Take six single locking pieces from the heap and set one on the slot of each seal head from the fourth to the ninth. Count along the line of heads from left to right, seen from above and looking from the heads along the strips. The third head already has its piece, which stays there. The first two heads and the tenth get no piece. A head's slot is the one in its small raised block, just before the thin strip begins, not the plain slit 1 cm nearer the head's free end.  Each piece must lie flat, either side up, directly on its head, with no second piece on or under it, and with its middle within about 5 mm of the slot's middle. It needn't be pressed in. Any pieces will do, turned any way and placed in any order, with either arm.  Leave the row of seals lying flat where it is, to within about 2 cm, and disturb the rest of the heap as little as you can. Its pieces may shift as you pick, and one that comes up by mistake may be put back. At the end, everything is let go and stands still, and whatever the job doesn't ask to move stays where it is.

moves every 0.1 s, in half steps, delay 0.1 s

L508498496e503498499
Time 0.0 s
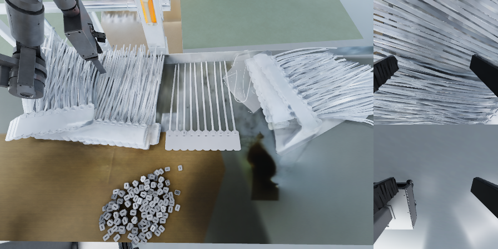C565 R511611115501600501534501406096e464595089 L420610365498600500532500405096e372595352

L529492485502504494500e511494500
L558484470504508489500e522490499
L581478452505510485500e533484497
L598470433507514479500e542478496
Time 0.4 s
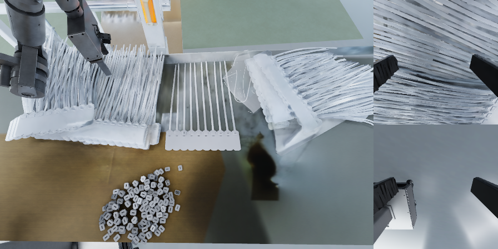C565 R511611115501600501534501406096e464595089 L432607358506600502527501404096e377592351

L609462416506516477500e549472494
L613458396504518476500e558466493
L612456376504520476500e560460492
L602456362504522476500e563456491
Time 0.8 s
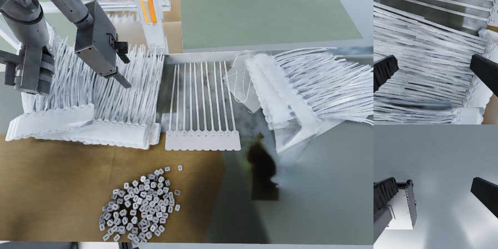C565 R511611115501600501534501406096e464595089 L454600339523597504516500401096e387586350

L588460353502522477500e562452488
L571468347500522481500e562450488
L554478347500522483500e560446485
L537488354501520485500e554446485
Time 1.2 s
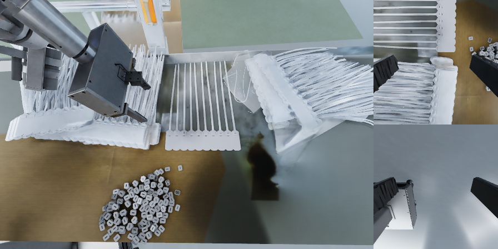C565 R511611115501600501534501406096e464595089 L472592305540592499499499400096e401576347

L522500366501516490500e553446483
L511512381500514494500e546448484
L502522399501514496500e539450486
L497526420503510499500e534456487
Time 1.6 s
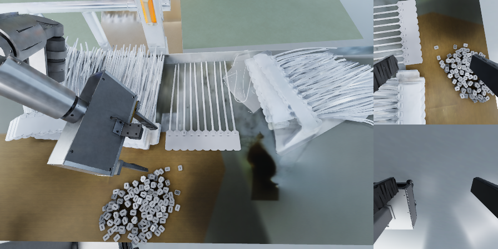C565 R511611115501600501534501406096e464595089 L476594272545589492484499401096e412563344

L494526439502508501500e527462489
L495524456e522470493
L495520473e515478495
L496512486502502501500e507488498
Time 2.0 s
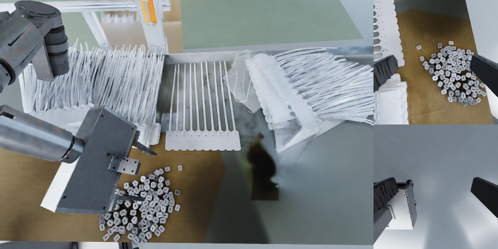C565 R511611115501600501534501406096e464595089 L475599262545589491481500402096e417557342

L499504496e502496501
hold
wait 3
L511514506498494499500e499502502
L542548519498476499500e499504497
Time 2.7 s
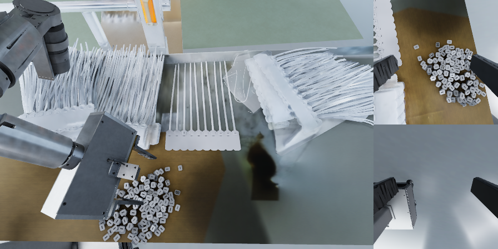C565 R511611115501600501534501406096e464595089 L476601261545589491482499402096e418556341

L571580540501460498500e500504487
L580592556502456494500e500506487
L570584559503462492500e499506491
L544554543502476494500e498504493
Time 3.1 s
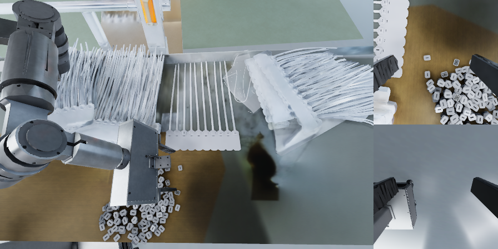C565 R511611115501600501534501406096e464595089 L493619272549587506513500401096e418556339

L515518518501492498500e498502499
L501502503
hold
hold
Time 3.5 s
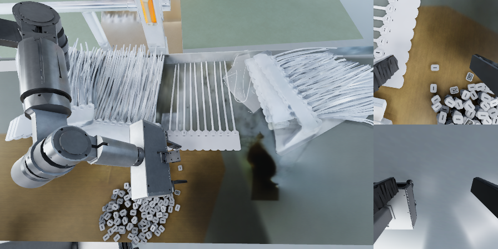C565 R511611115501600501534501406096e464595089 L494622274549587508517500401096e417557338

hold
L500510500500500500460
L500520500500500500460
L499520502500498500460
L500518500500498500463
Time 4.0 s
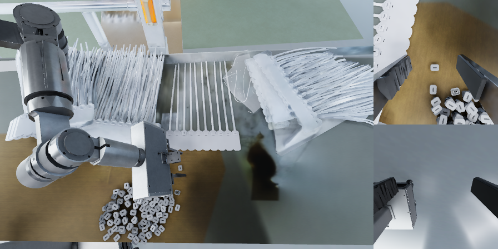C565 R511611115501600501534501406096e464595089 L494624274549587508517500401049e417558338

L500516500500500500483
L500514500500500500495
L500514500
L498512499
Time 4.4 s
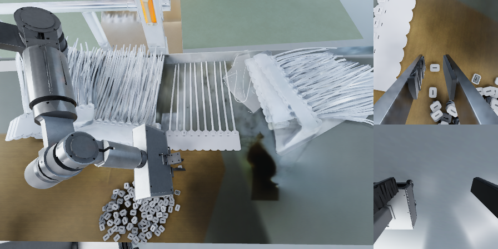C565 R511611115501600501534501406096e464595089 L495628274549587509517500401023e416559338

L498512499
L500510500
L499508502
L500508500
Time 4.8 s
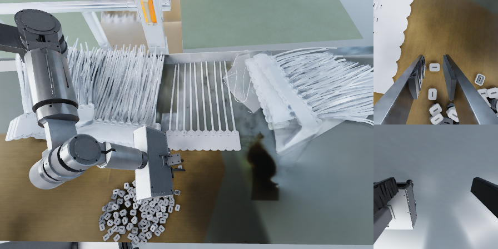C565 R511611115501600501534501406096e464595089 L494630274549587508517500401023e416560337

L500508500
L500508500
L500506500
L500504500
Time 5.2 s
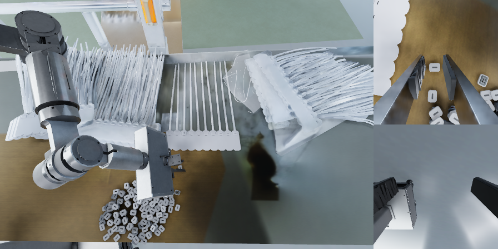C565 R511611115501600501534501406096e464595089 L494631274549587509517500401023e415561337

L500506500
L500506500
L500504500
L500504500
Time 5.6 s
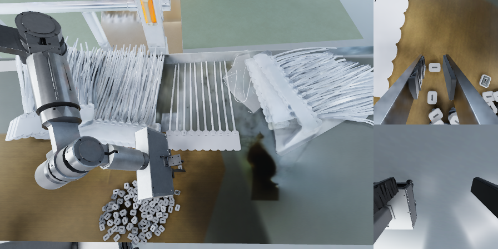C565 R511611115501600501534501406096e464595089 L495633274549587509517500401023e415561337

L500506500
L500506500
L500504500
L500504500
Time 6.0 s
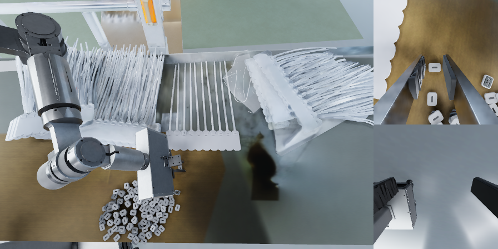C565 R511611115501600501534501406096e464595089 L495634274549587509517500401023e415562337

L498504499
L498504499
hold
hold
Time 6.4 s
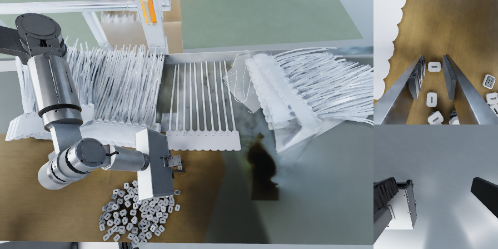C565 R511611115501600501534501406096e464595089 L494634274549587509517500401023e415562337

hold
hold
L500500500500500500477
L500500500500500500477
L500500500500500500486
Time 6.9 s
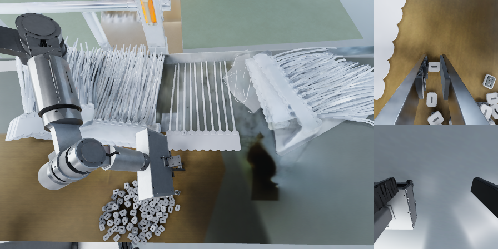C565 R511611115501600501534501406096e464595089 L494634274549587509517500402015e415562337

L500500500500500500486
L500500500500500500486
L500488500
L500476500
L502484501
L502496501
